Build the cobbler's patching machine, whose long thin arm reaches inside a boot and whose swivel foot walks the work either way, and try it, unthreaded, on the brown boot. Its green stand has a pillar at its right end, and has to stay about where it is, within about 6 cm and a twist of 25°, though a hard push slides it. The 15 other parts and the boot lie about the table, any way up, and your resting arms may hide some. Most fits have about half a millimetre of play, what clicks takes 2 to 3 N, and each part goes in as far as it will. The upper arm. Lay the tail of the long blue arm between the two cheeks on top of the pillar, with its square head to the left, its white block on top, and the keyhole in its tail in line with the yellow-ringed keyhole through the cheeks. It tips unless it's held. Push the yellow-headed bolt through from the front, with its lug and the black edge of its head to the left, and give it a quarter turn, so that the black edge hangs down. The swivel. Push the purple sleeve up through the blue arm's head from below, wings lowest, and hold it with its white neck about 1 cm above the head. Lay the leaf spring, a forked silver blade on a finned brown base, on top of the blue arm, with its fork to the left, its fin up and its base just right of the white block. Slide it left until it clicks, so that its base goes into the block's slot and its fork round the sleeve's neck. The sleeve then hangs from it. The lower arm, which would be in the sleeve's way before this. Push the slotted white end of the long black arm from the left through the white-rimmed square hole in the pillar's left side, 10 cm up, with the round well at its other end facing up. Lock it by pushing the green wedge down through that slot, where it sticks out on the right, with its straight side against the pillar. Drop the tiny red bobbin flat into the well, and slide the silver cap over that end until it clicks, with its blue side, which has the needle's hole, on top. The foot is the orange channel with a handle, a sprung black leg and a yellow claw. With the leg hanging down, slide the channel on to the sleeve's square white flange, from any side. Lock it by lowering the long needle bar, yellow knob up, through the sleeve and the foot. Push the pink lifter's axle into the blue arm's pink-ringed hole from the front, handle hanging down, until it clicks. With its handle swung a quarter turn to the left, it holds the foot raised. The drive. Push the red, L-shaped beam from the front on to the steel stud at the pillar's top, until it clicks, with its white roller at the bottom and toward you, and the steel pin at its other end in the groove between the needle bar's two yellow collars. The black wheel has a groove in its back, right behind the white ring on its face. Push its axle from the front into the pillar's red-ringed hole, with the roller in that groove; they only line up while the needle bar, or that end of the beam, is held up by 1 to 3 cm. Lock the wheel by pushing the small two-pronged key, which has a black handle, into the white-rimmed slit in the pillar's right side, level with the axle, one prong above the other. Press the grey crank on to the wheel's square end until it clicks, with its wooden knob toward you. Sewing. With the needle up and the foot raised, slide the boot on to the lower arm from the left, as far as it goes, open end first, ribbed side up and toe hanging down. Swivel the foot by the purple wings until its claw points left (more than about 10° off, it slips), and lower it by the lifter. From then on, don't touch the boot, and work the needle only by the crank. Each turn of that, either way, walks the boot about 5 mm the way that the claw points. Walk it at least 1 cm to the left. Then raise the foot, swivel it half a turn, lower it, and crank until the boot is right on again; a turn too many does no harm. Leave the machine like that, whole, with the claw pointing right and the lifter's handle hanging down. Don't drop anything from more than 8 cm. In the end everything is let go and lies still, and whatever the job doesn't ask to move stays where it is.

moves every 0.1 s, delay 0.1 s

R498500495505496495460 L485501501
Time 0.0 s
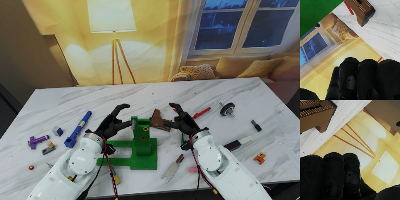C544 R518639365405501530470495405091e582615247 L478634358597506523476520595091e416614237

R497501489509492491460 L470502503499499501500
R498502492506494493462 L473503503499498502500
R499502493506495494481 L476506505498494504460
R497501491508493492492 L473511508496491506460
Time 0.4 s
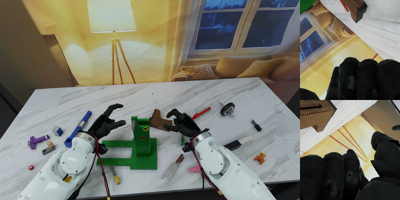C544 R517639362403507523477507403033e584614248 L469634358596508525474521594079e413613236

R498502492507493492500 L472511508496491507476
R498501492508493492500 L472510509497491507500
R497501490509492491500 L470512510496489508500
R498502491507494493500 L474511508496491506500
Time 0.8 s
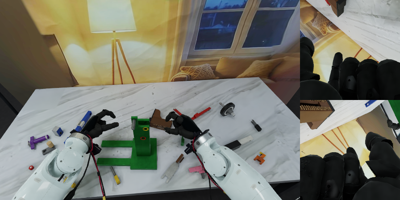C544 R516640358402516514489521403028e587613249 L458639361591519537459524588044e412612235

R498501492507493493500 L474510508496491506500
R497502490509492491500 L469512509495489508500
R498501493507494492500 L476509508497491507500
R497502491507493492500 L476508508497490507500
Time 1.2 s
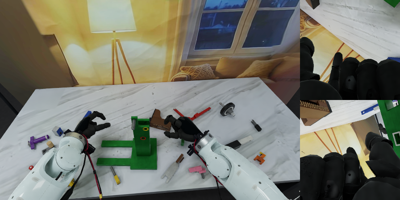C544 R515640354404526507502534406028e591611250 L446645364582531548444525579044e411612235

R496500488510491490500 L471511509495488509500
R498500492507494493500 L481507507497492506500
R497500492507493493500 L483507507497491506500
R495500488510491490500 L476512507494488508500
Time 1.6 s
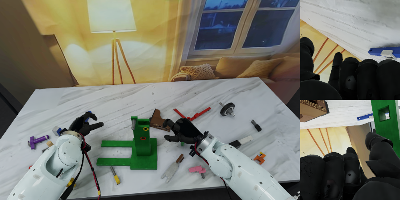C544 R514641351406535501515542411028e593609251 L437648366572541556432523570044e412612237

R496500487512490489500 L473512508494486510500
R496500487512489489500 L473511509494486510500
R496501487512489489500 L476511508494486509500
R496500487512490488500 L475510508494486510500
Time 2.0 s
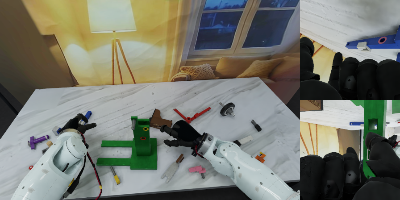C544 R512641345413549496534553423028e596606253 L425654369553556564417519552044e414613242

R495500486511490488500 L476510508494487510500
R495499487511489489500 L476510509494487510500
R495499487512489489500 L476511509494486510500
R495499487512490489500 L476511509494486510500e525502523
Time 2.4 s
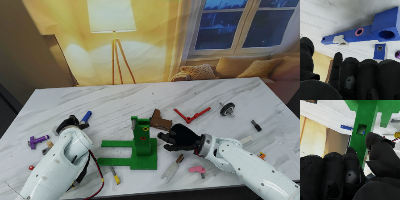C544 R511642339425566493556558441028e600603255 L413659371528569567405509530044e419613251

R493500486512490489500 L479510508495487509500e526501522
R491502486512489489500 L481510506495488506500
R486504487513489490500 L488505505497493504500
R483506488513489491500 L496501503
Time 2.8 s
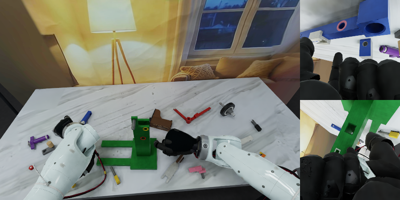C544 R507644334437577497572557462028e601601257 L405662373510576564401500515044e426613258

R478508487513489491500
R475509487513489492500 Le511504497
R473509486513488492500 Le513505497
R473510487513488492500 L502503498
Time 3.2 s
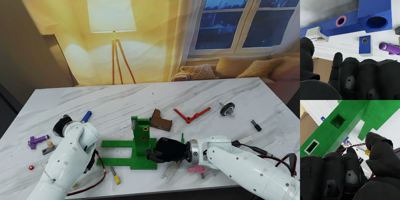C544 R499648328447585503584552485028e599601261 L405662373510576564401501515044e429613259

R473509487513489492500
R473509487513489492500
R473509487513488492500 Le514504497
R473509487513488492500 Le517504497
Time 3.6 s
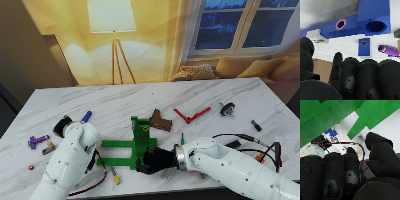C544 R489653323457589513590543509028e595602265 L405662373509576564401499515044e430614259

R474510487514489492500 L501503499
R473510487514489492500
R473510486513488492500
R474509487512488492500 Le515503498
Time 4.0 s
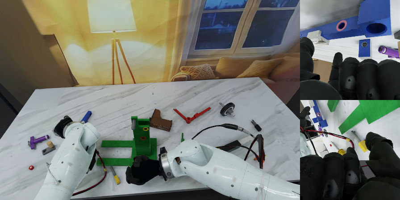C544 R480658317464590525591528531028e590603269 L405662373510576564401500514044e434614258

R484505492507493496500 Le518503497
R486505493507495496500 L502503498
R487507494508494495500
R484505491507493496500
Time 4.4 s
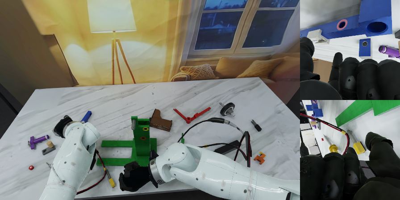C544 R475660315467589532590518541028e587603272 L405662373510576565401501514044e437615258

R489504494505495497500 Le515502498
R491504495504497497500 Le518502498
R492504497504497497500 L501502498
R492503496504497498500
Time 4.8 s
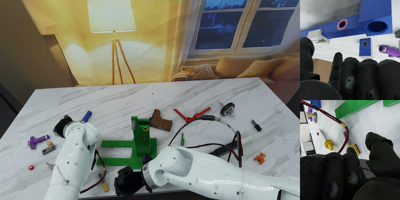C544 R471662312469588536587511547028e584603274 L406662373510576564401501515044e441615258

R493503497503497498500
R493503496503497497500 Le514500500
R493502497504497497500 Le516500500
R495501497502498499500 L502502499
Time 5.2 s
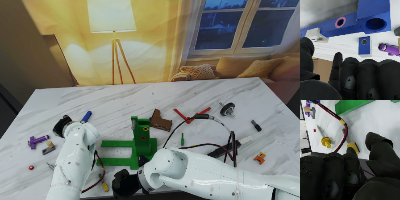C544 R468663311471587539586506551028e581603276 L405662373510576564401500515044e442615258

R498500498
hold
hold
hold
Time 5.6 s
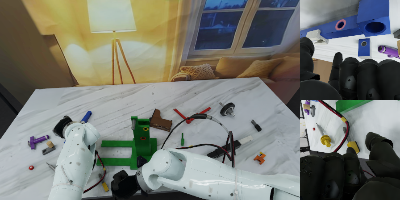C544 R467663310470587540585505552028e581604276 L405662373510576564401501514044e444615258

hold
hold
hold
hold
